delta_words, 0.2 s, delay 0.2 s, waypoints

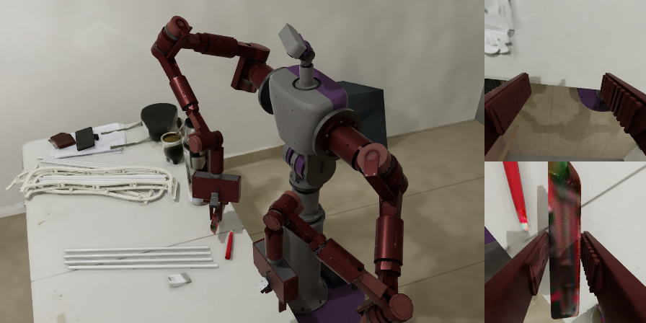R -90 1215 1439, -2 99 -14, -98 0 18, 27. L 92 1150 1011, 5 100 6, -47 -3 88, 66. Base. Head -20 54. Camera 1279, 0 56 83, 100 0 0

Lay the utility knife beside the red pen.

R right 2 down 44 away 2 tipaway 0 close 27 L right 1 tipaway 0 open 1 B500500500 E501500
